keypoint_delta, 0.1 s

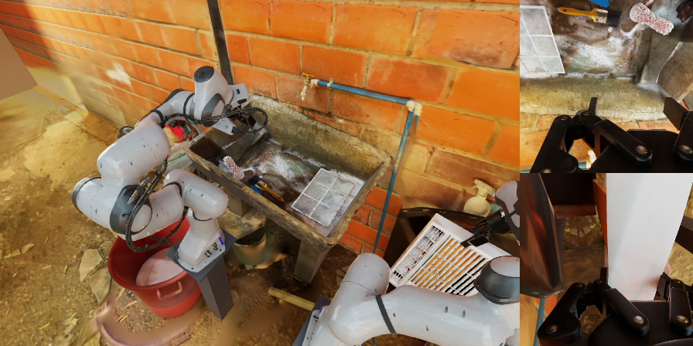R 773 960 531, -36 93 3, -66 -23 -72, 65. L -67 734 940, 30 86 40, -82 2 57, 88. Camera 1144, 0 74 67, 100 0 0

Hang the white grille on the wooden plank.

R496497505472491471525509530 L500500500496500503504500497
